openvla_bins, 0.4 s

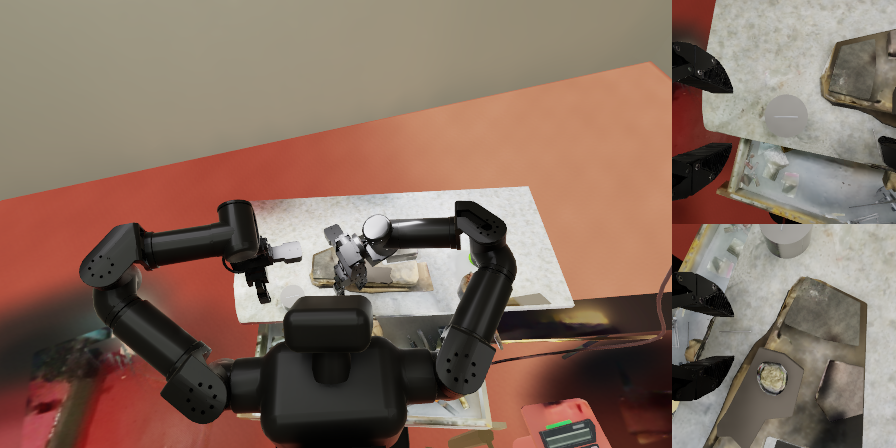R 44 203 1219, 3 53 84, 90 -38 21, 47. L -209 190 1154, 2 54 84, 23 82 -53, 60. Camera 1214, -3 -54 -84

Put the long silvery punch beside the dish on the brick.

126 132 127 127 127 128 108 122 128 124 129 128 127 170
